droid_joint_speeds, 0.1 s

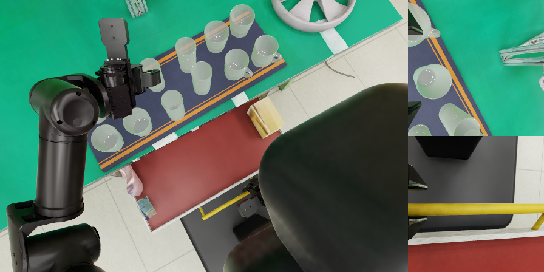R joints 9 -23 72 -76 23 31 12, 54 -43 -236, 8 31 -95, 100 3 9, 31. L joints -35 34 -33 -105 89 72 49, 505 122 170, 54 -24 -81, -41 -91 0, 86. Camera 156 105 828, 17 -9 -98, -47 -89 0

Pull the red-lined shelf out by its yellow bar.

[0.07, -0.03, 0.01, -0.04, -0.02, 0.01, 0.00, 0.71, -0.16, 0.06, -0.30, 0.06, 0.17, -0.26, 0.06, 0.20]
